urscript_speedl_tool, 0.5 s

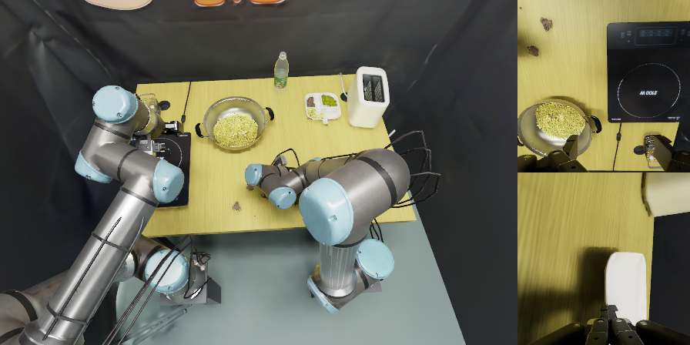R 222 1040 513, 79 56 22, 54 -83 16, 3. L -291 720 509, -1 91 41, -100 1 -5, 81. Camera 1096, 0 89 46, 100 0 0

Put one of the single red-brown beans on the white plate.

speedl(in_tool([-0.024, -0.018, -0.031, -0.01, 0.17, -0.12]), a=5) # right
rq_move(255) # right
speedl(in_tool([0.016, -0.045, 0.034, -0.01, 0.05, 0.01]), a=5) # left
rq_move(38) # left
